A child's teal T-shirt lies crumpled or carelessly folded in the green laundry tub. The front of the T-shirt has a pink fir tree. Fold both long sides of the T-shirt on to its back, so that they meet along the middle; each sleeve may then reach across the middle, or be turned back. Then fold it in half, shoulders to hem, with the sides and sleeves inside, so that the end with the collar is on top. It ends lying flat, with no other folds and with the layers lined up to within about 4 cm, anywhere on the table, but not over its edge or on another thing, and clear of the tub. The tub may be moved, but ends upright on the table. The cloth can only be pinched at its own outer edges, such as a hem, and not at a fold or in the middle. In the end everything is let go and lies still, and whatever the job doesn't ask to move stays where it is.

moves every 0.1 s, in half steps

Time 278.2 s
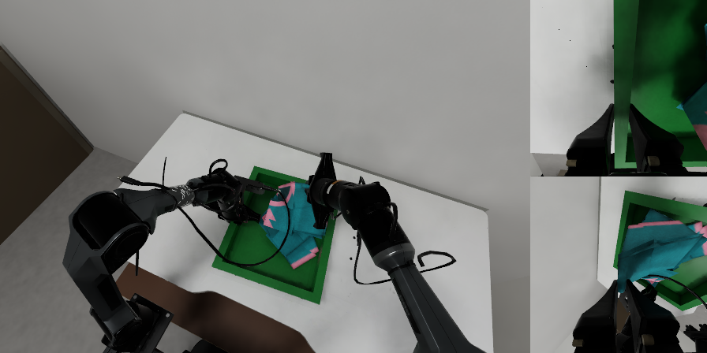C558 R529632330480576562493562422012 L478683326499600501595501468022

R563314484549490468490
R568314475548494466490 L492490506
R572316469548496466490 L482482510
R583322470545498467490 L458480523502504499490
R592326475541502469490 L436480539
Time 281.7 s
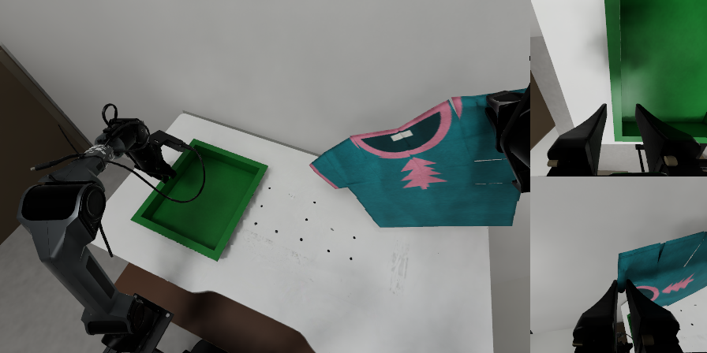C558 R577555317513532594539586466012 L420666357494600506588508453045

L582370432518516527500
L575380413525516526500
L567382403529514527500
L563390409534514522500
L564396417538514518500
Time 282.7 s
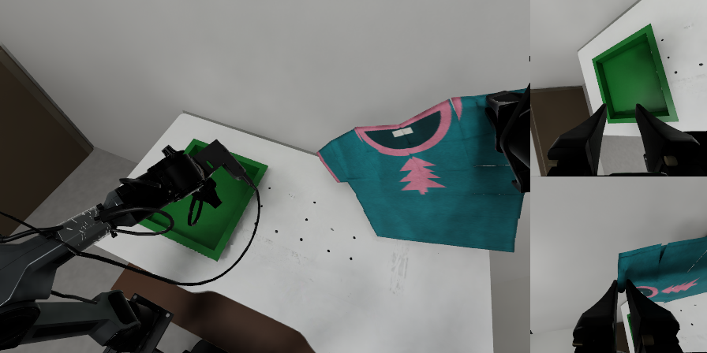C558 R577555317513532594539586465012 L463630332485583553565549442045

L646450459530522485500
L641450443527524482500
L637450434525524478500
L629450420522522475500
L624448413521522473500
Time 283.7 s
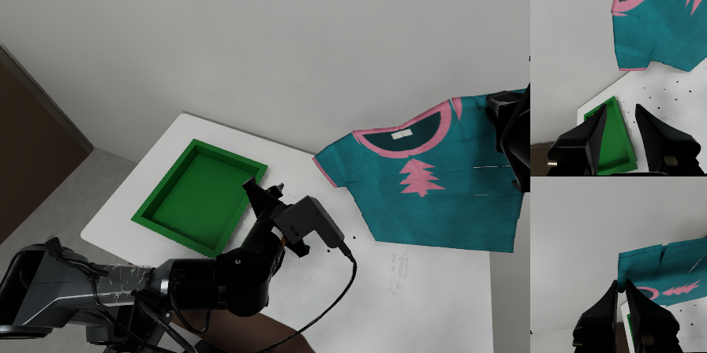C558 R577555317513532594539585465012 L514610312529549582562556444045

L603394542567514453500
L588408527555516461500
L569428514541514469500
L538456507522508481500
L517472504510504487500
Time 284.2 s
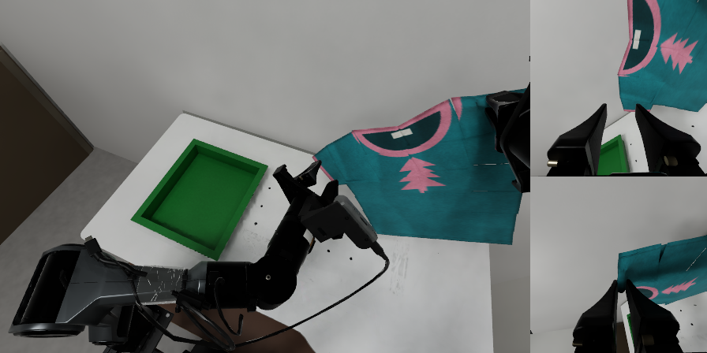C558 R577555317513532594539585465012 L530598316545516588567559455045

L503478503503500492500
L501482502501500493500
L500484500501498493500
L500484500499498494500
L498486501
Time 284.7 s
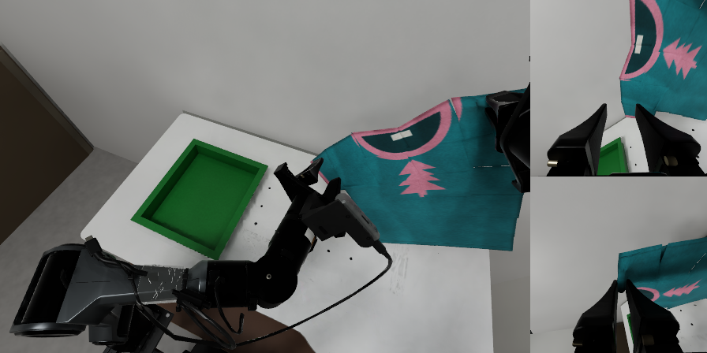C558 R577555317513532594539585465012 L531597316546514588568558455045

L498492501
hold
hold
hold
hold
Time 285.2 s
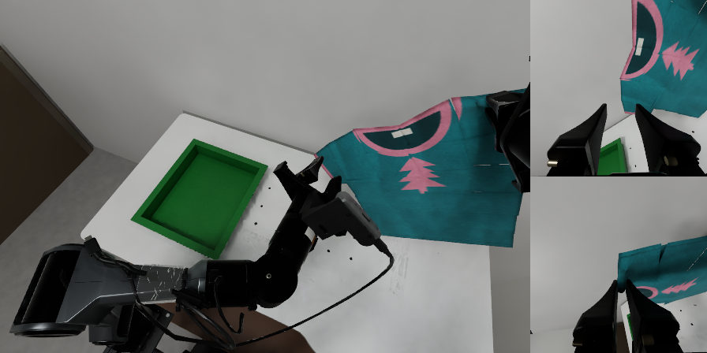C558 R577555317513532594539585465012 L531596316545514588569558456045

hold
hold
hold
hold
hold
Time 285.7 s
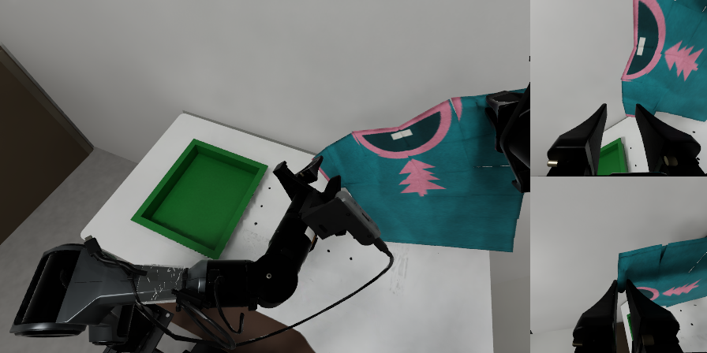C558 R577555317513532594539585465012 L530596316545514588569558456045

hold
hold
hold
hold
hold
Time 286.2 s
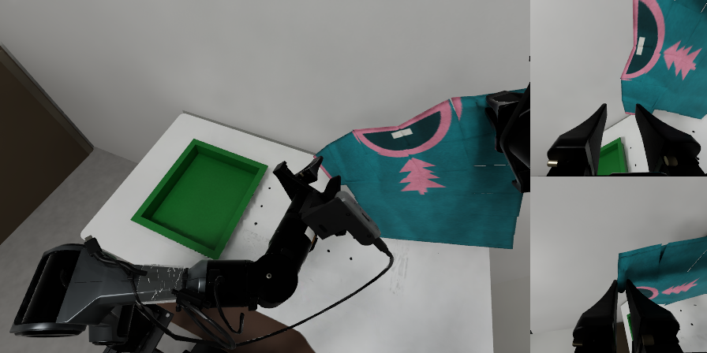C558 R577555317513532594539585465012 L530596316545514588569557456045

hold
hold
hold
hold
hold
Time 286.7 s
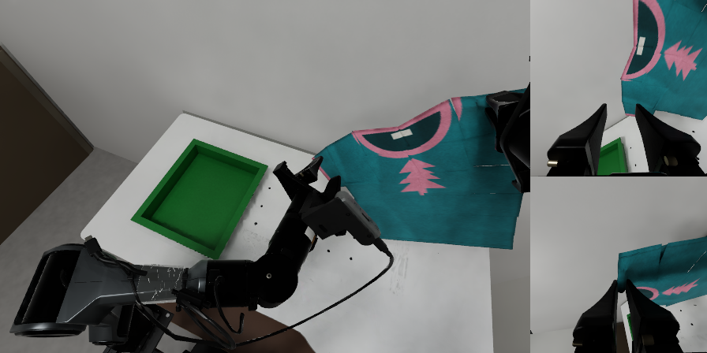C558 R577555317513532594539585465012 L530596316545514588569557456045

hold
hold
hold
hold
hold
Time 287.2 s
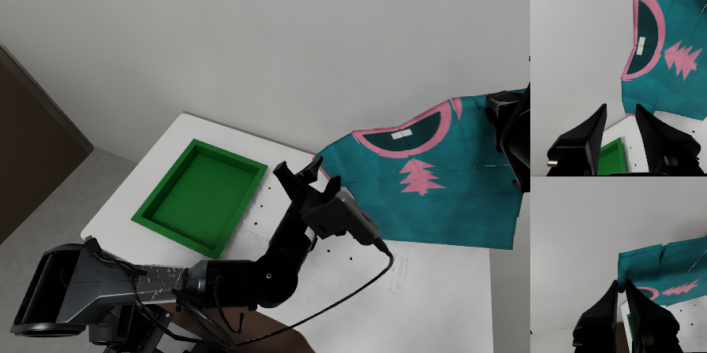C558 R577555317513532594539585465012 L530596316545514588569557456045

hold
hold
hold
hold
hold
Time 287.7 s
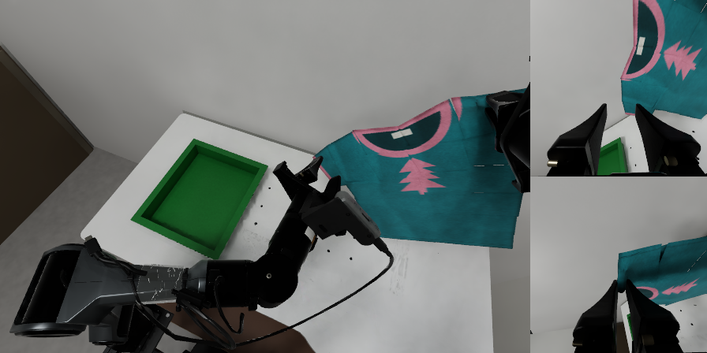C558 R577555317513532594539585465012 L530596316545514588569557456045

hold
hold
hold
hold
hold
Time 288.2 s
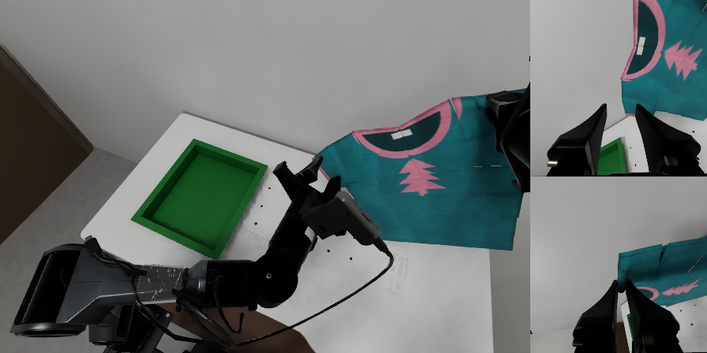C558 R577555317513532594539585466012 L530596316545514588569557456045

hold
hold
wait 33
L511506521497506499500
L523510542494510501500
L537518565489518500500
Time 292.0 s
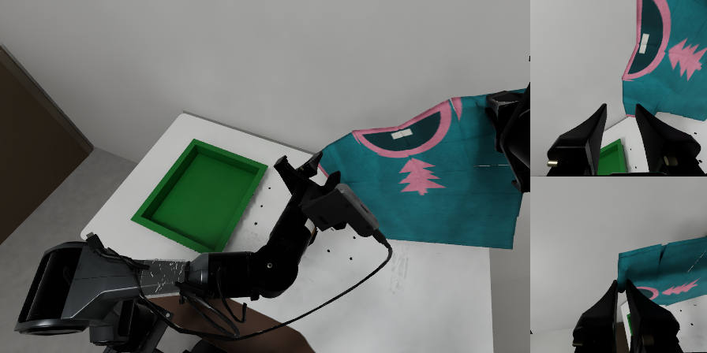C558 R577555317513532594539585466012 L532597321546515587569556454045

L548522575487522501500
L551524578487524501500
L553524577487524501500
L548520564492520501500
L544514551496514500500
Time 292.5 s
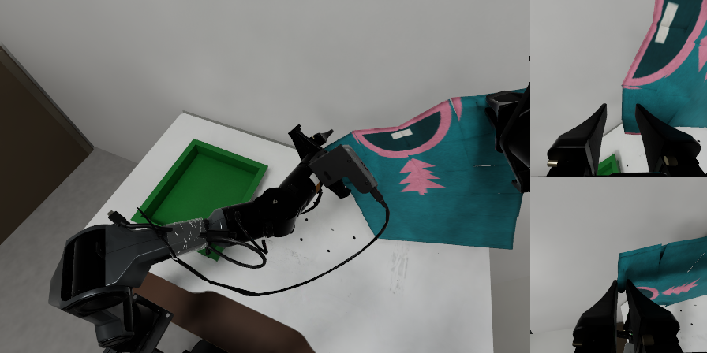C558 R577555317513532594539585466012 L540602338555523580563552442045

L533508531498510501500
L526504519500508500500
L517500508500506500460
L510498502500504500460
L506496498500504500471
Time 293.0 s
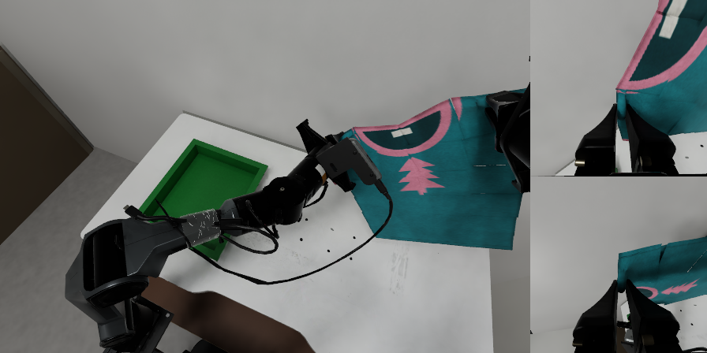C558 R577555317513532594539585466012 L544604342557524579562551440012

L504496498502504499489
L504496498502504499489
L504496498502504499489
L504496498
hold
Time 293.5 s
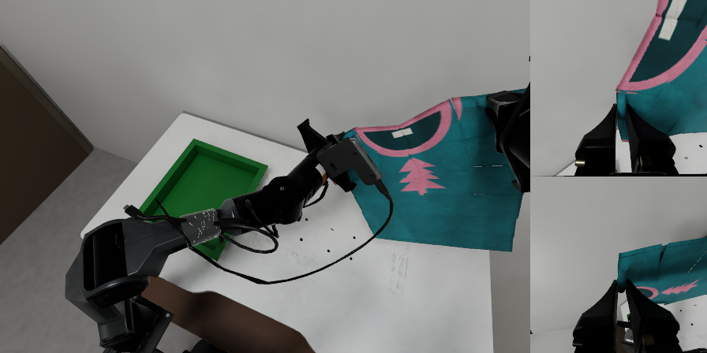C558 R577555317513532594539585466012 L544603341558524578561551439012

hold
hold
hold
hold
hold
hold
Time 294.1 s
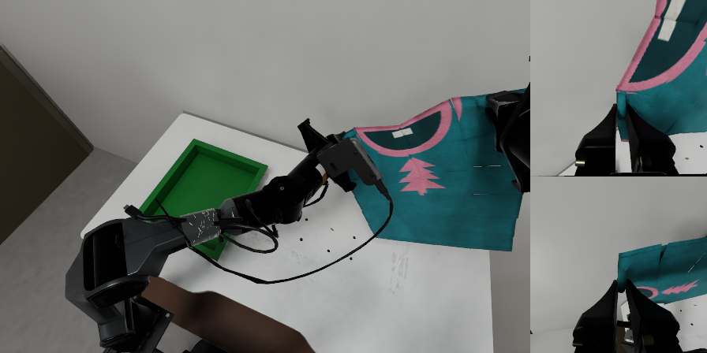C558 R577555317513532594539585466012 L544603341558523578561551439012

hold
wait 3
R507510512503502516490 L484474513515496513490
R512520523505504533490 L468446527531492526490
R522532536510508552490 L449410544546484541490
R527538543513510564490 L434386553556478548490
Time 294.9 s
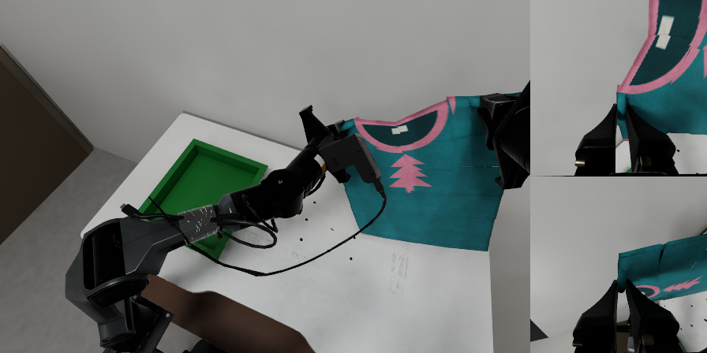C558 R579559320511532594527590466012 L542598344555519581553567448012

R531538546516512567490 L425376559556474554490
R531534546518512566490 L423376560554472555490
R532526547521512558490 L437396560546474550490
R531522552522512551490 L453422562535476546490
R534518559524510535490 L483464566522484536490
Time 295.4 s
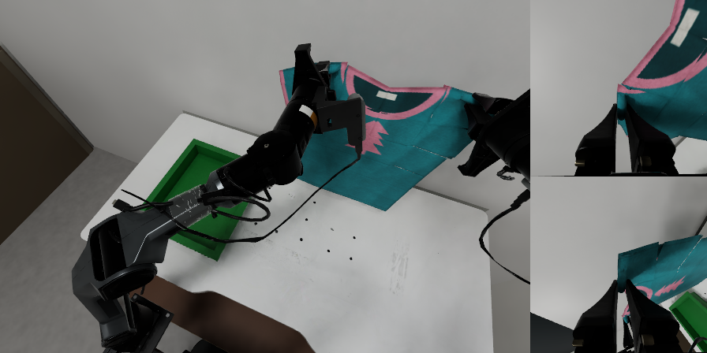C558 R585567332506523597482596478012 L529570358537500593528595489012

R535516565524508525490 L504494570513490529490
R538512566525508513490 L518512571508496518490
R538508566525508507490 L527518571507500510490
R539508566523510499490 L528516569509506500490
R539506566523510497490 L529512566511508495490
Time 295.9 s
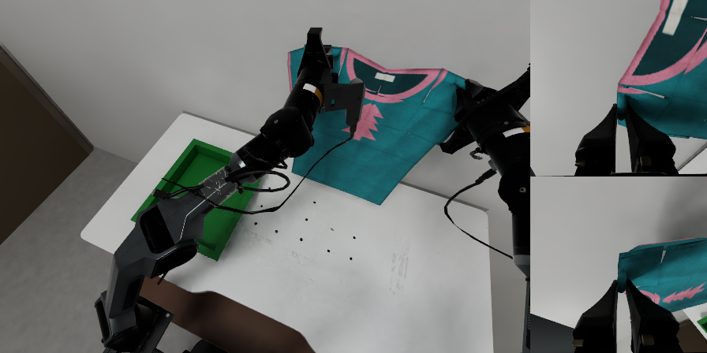C558 R592572347510509599475597494012 L533573373536497593518598497012

R535512555516508497490 L525520557507508495490
R527520543510506498490 L520528546504506498490
R517522525504502498490 L511532530496502502490
R512520512500502500490 L505530517494500501490
R510508502 L501516508
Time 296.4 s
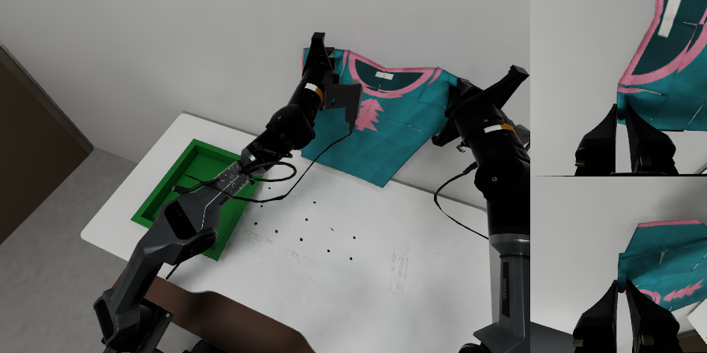C558 R595577354513505599476597499012 L537579381538496592518598497012

R511502500 L497506503
R508500499 L497504503
R508500499 L497504503
R508500499 L496504502
R508500499 L494504502
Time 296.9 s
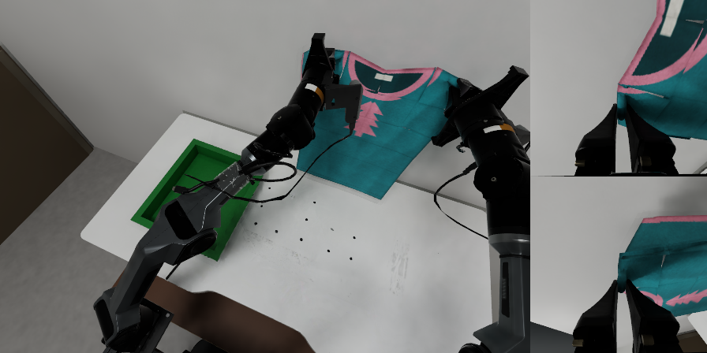C558 R595578354513504599476597499012 L537579381539496592519598496012

R508500499 L494504502
R508500499 L494502502
R506500499 L496496500
L496494500
L496494500
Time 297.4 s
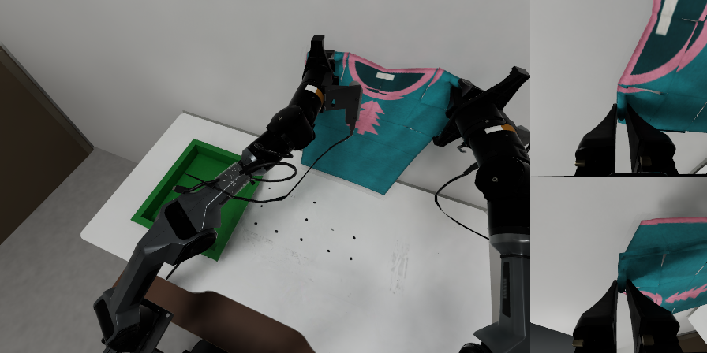C558 R596578354513505599476597499012 L537581381538497592519598495012

L496494500
L496494500
L496496502
hold
hold
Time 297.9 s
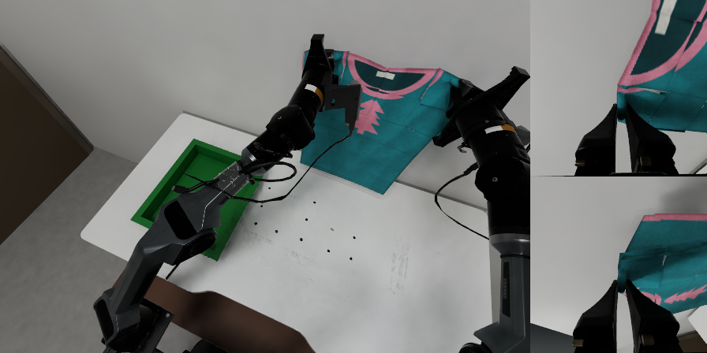C558 R596578354513505599476597499012 L537580381538497592519598495012

hold
hold
hold
L501504502
L501506502
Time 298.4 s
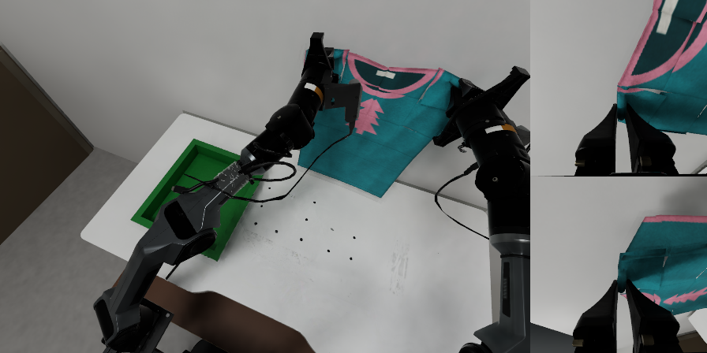C558 R596578354513504599476597499012 L537579381538497592519598496012

L501504502
L501506502
L501504502
L501504502
L501504502
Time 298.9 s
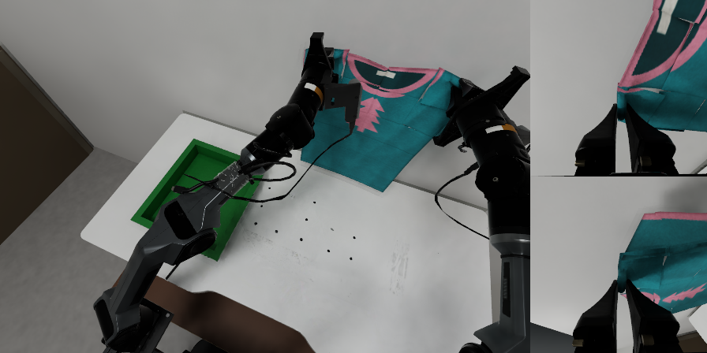C558 R596578354513504599476597499012 L536579381538497592519598496012

L501504502
hold
hold
hold
hold
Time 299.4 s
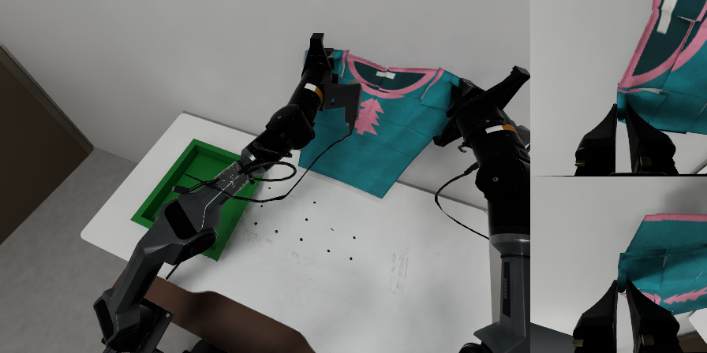C558 R596578354513504599476597499012 L537580381538497592519598495012

hold
hold
hold
hold
hold
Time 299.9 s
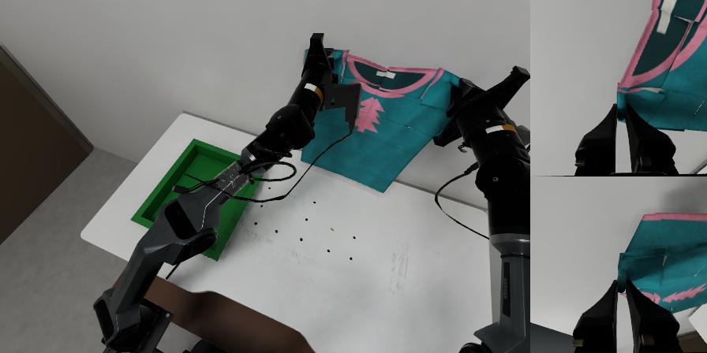C558 R596578354513504599476597499012 L537580381538497592519598495012

hold
hold
hold
hold
hold
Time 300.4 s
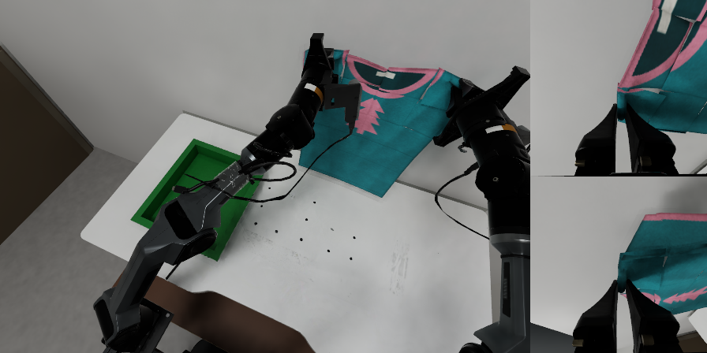C558 R596578354513504599476597499012 L537580381538497592519598495012

hold
hold
R494506485496498500490 L495508485494498502490
R490514472492498501490 L490514472489496505490
R485520454489498500490 L485520454485494506490
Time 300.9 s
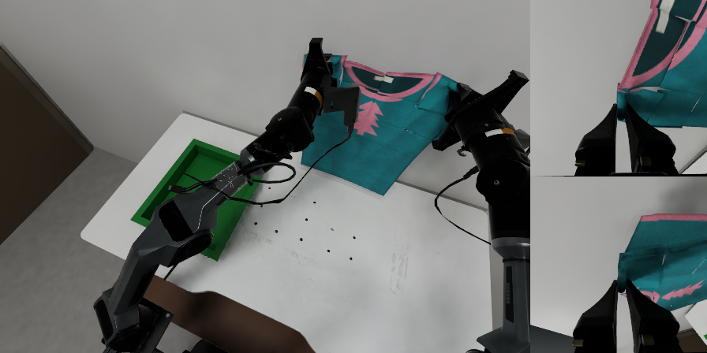C558 R595580352513508599475597496012 L536583379537502593517598491012

R482520444487498501490 L481516441485494506490
R482520438489496500490 L478514435486494504490
R481520436489496500490 L479514433489496505490
R481524436489496500490 L478516433491496504490
R479526437491496500490 L478518433493496503490
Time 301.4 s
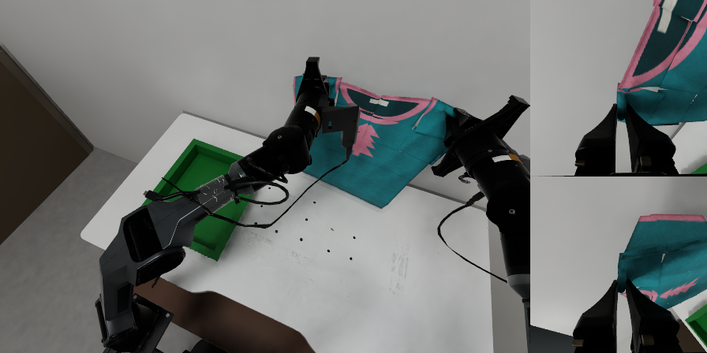C558 R592584341510515598474596488012 L532587368534512593514597482012

R480526439491496500490 L477518436494496502490
R481524441491496500490 L478518440494498502490
R485518454 L483512451
R489514464 L486508463
R493508479 L490500476
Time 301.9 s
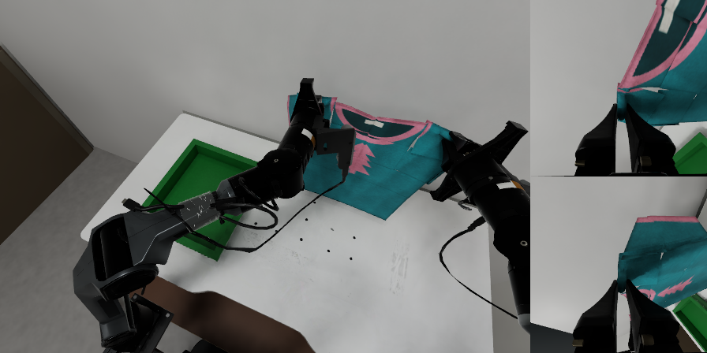C558 R588588330508521598474595482012 L529592357533517593513597478012

R495504489 L492496486
R499500494 L494494492
R500498496 L496494491
R500498496 L496494491
R500498496 L497494493
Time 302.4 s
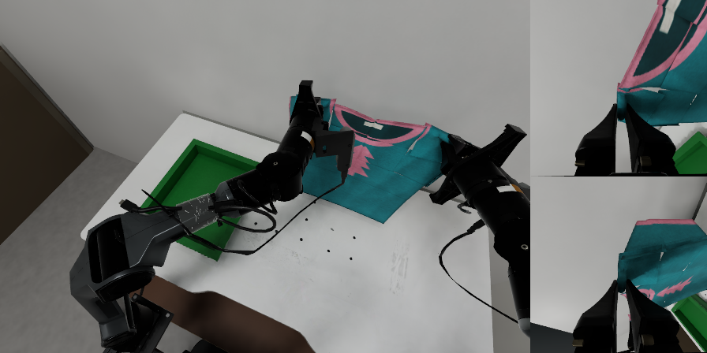C558 R588589329507521597474595481012 L529592356533516593513597478012

L498496494
L497496497
hold
hold
hold
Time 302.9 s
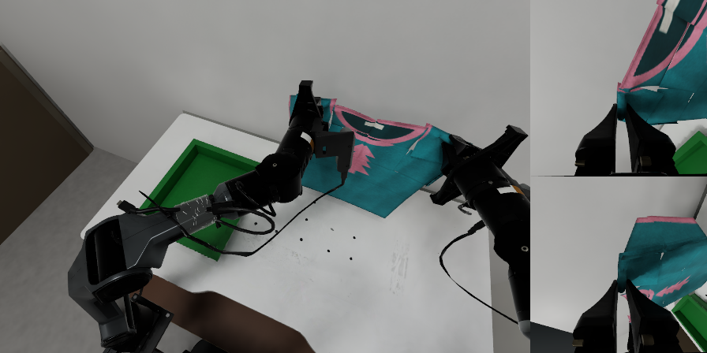C558 R588589329508521598474595482012 L528591355533516593513597479012

hold
hold
hold
hold
hold
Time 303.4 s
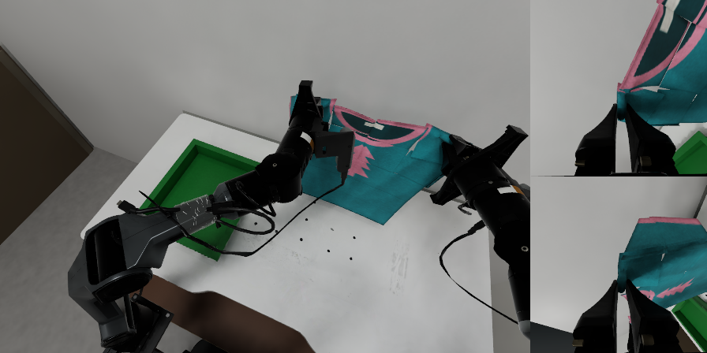C558 R588589329508521598474595482012 L528591355533516593513597479012

hold
hold
hold
R493518483496498502490 L493520483496498502490
R487536466491496504490 L487538466494500502490
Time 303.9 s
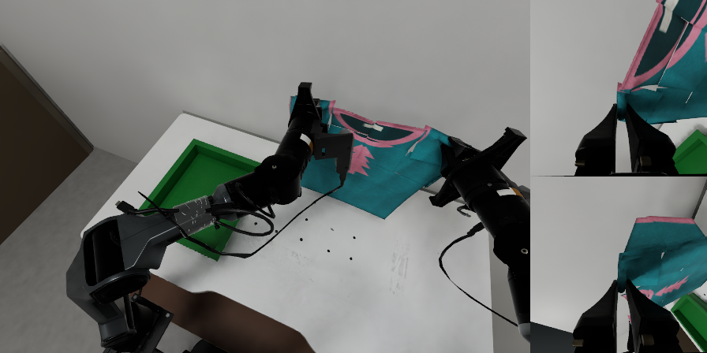C558 R587590327507522597474595481012 L527593354533517593512597478012

R480560450486496504490 L479560448491500504490
R478574440485496505490 L477572438490500502490
R479582437483496505490 L477580436488500503490
R481584441483496505490 L476582439490500502490
R487566455486496504490 L482566453492500501490
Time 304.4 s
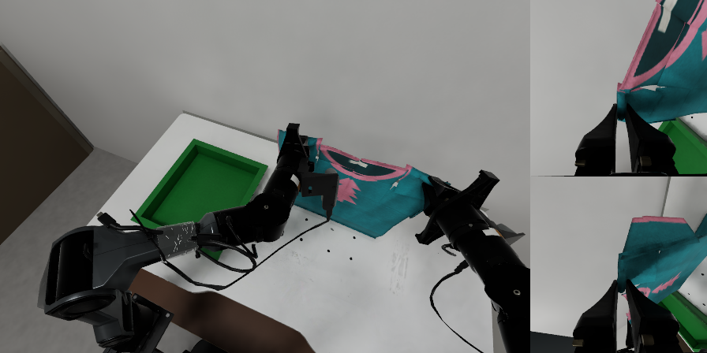C558 R581605315503533595472591470012 L522608341532525591508595471012

R492550466490498502490 L487550466
R496526482 L492526482
R500512491 L496510491
R504504498 L499504498
R504502500 L499502498
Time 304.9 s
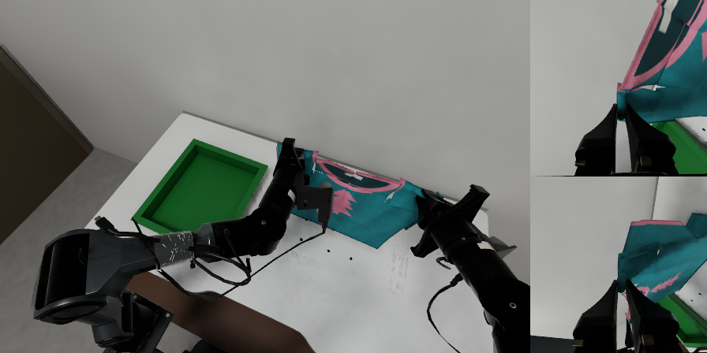C558 R580610311502535594472590467012 L521612338533526591508595470012

R504504500
R504504500
R504504500
R504502500
R504502498
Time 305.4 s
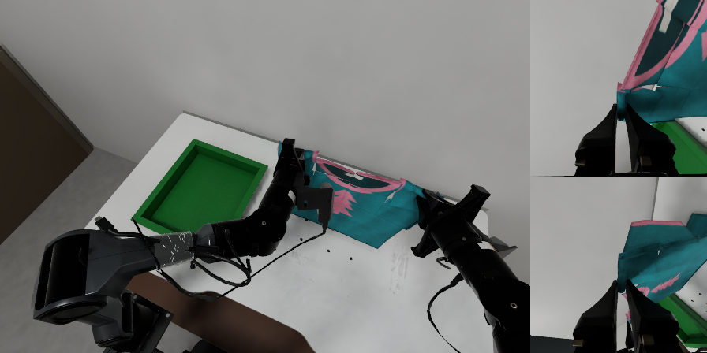C558 R581610311502535594471590467012 L521612338533526591509595470012

hold
hold
hold
hold
hold
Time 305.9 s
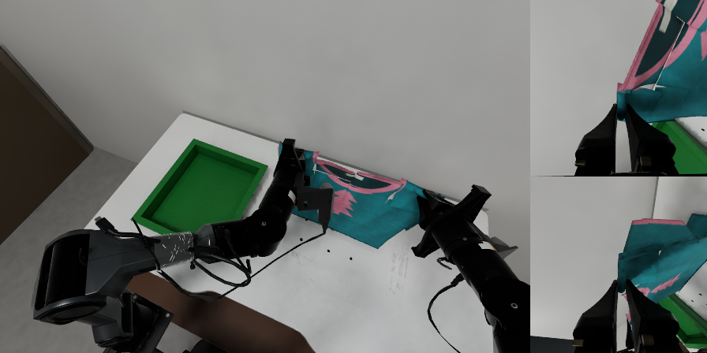C558 R581610311502535594471590467012 L521612338533526591509595470012

hold
hold
hold
hold
hold
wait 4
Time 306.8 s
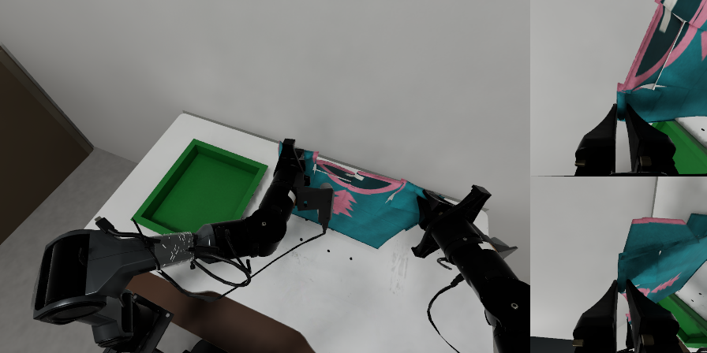C558 R581610311502535593471590467012 L521612338533526591509595470012

hold
hold
hold
R493526483494498502490 L491526484496500502490
R486550467491498504490 L484550468491500504490
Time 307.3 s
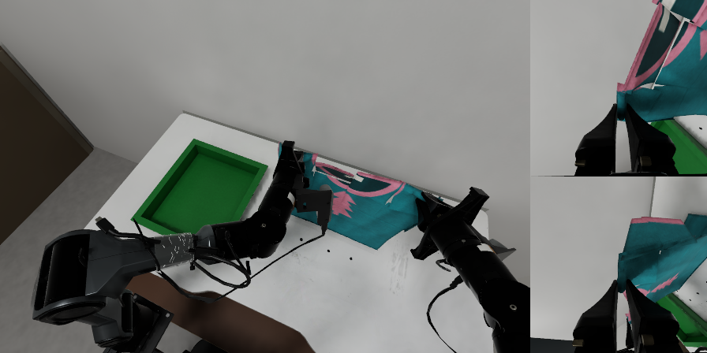C558 R580613310501537593470589465012 L520615336532528590508595468012

R475578443485496505490 L473578444486502508490
R469590428485494505490 L466588427482504510490
R464596417485494505490 L461596415481506511490
R463598414485494505490 L456598410479506511490
R463600409483494505490 L455600406478508514490
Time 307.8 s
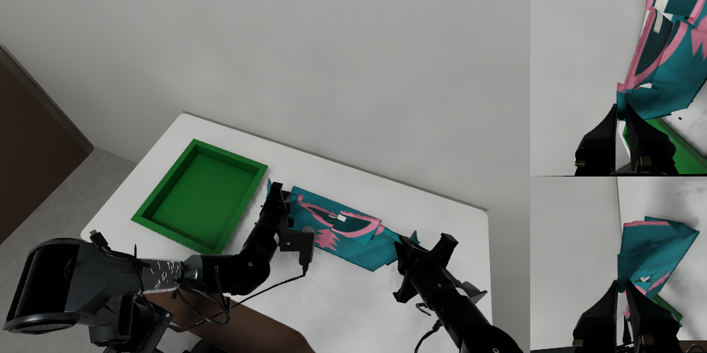C558 R573633293496549587468582452012 L513635320533542585497590457012

R463600409482494504490 L455602406475510517490
R463602409482494504490 L454604404470516517490
R463602409483494501490 L453606403467518519490
R462604408480494500490 L452610401456522515490
R462604408478492501490 L453610398448524512490
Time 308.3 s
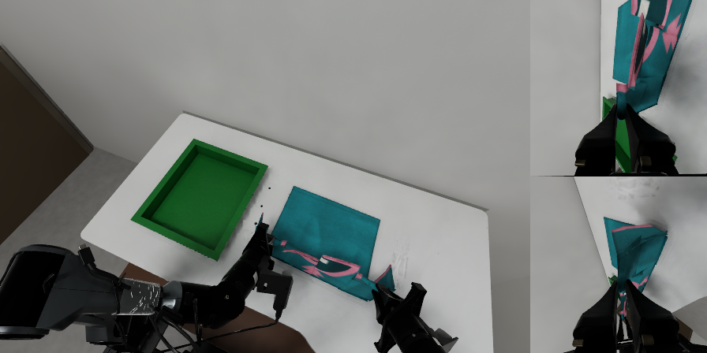C558 R564655273489561579467573439012 L503655300537563568481577439012

R465604410474492500490 L455610397445526513490
R466604412472490501490 L458610398448528516490
R465602415466488502490 L460608402453526518490
R465600419462486503490 L459606406456522519490
R472580436467488504490 L467586425465518515490
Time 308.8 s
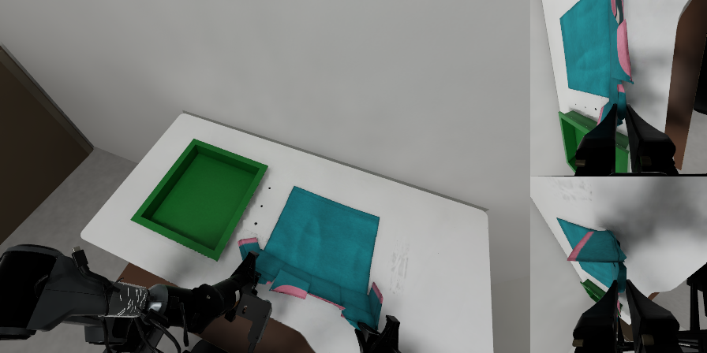C558 R556675255482575563472558423012 L495675282538584539463552423012

R478562450472488501490 L476570441473514514490
R487534471483494501490 L486544463482508510490
R491518484489496500490 L490528476490504507490
R496512491494498501490 L493518483493504503490
R497510493 L495516485494504502490
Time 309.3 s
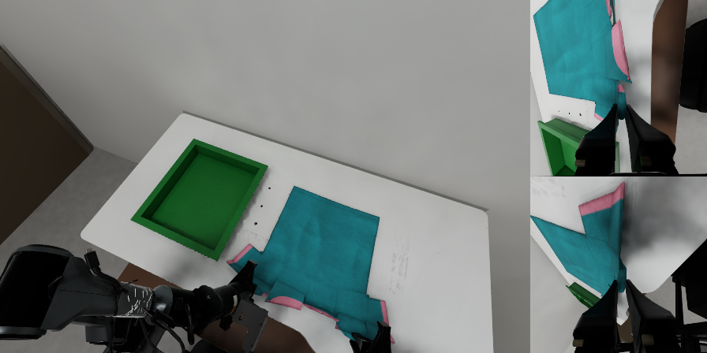C558 R555680251479580556475551418012 L493680278536588531459545421012

R498508494 L495516485494504502490
R498508494 L496514486494504502490
R498506494 L497512488
R498504496 L499506492
L499504494
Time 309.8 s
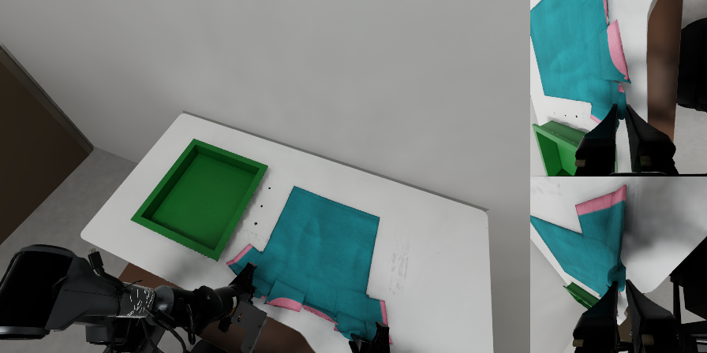C558 R554681251478581555475550417012 L492682276535589529457543420012

L500502496
hold
hold
hold
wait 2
R500500500500502500525 L500500500500498500524
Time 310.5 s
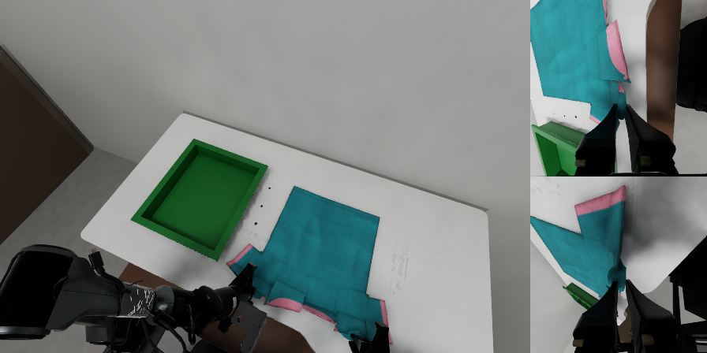C558 R554681251479581555475550417015 L492682276535589529457542420015

R500500500500502500525 L500500500500498500524
R500500500501500502517 L503498501500500500517
R490496502502496504500 L508494499
R488494503502494506500 L510494498
R488494503502496504500 L511494500
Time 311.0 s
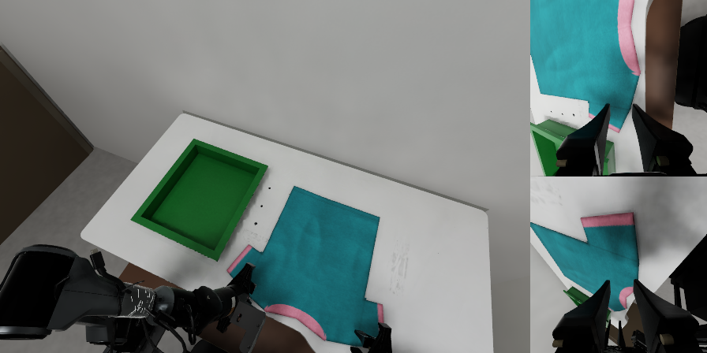C558 R556682250482582554474549417035 L491683276533590529457542420034

R490496502 L511494500
R493474503504496505500 L505456496498502496500
R501460497504498500500 L505456496
R508428494504500500500 L498432494496500500500
R517416499500488491500 L495420504489484500500
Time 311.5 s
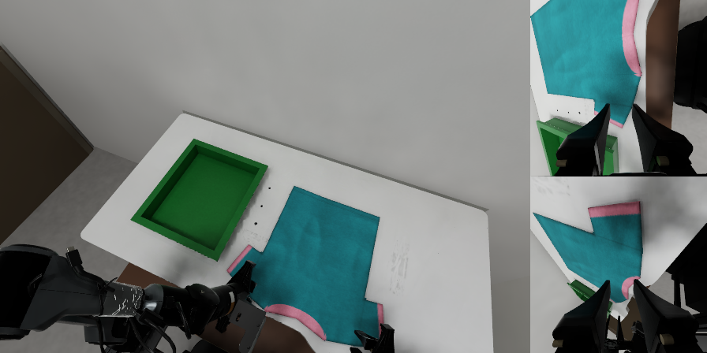C558 R554674250478580556475551418035 L491675276534590528458541419034

R523414503494478485500 L497408512485470500500
R530438524488456472500 L506432534478442501500
R533460545486442467500 L512458552474422500500
R535478561484432463500 L520478566471408499500
R533484566483424461500 L521490569471400499500
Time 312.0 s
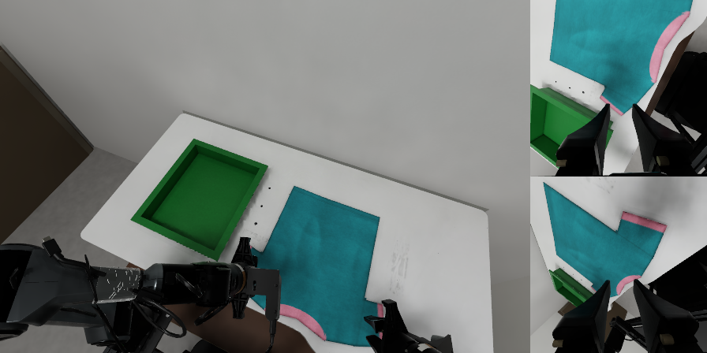C558 R559664258475589539513543411035 L494664285521594527500528404034

R534500568483422461500 L524506570470398500500
R535514570483420461500 L525518572470398500500
R537540575483422461500 L526544576468400501500
R537560580485422461500 L530564579467400499500
R538572582486422463500 L530578579469404498500
